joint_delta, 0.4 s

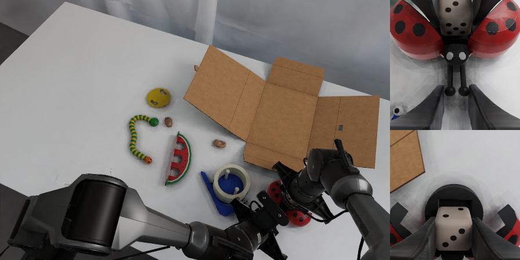R joints 3 106 -62 -1 51 47, 303 -191 40, 0 0 -100, -47 -88 0, 29. L joints -67 126 -78 61 30 -94, 232 -153 18, 55 -32 -77, -50 -87 0, 22. Camera 26 -50 732, 45 20 -87, 41 -91 0

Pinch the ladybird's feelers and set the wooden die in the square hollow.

R498514505495487504493
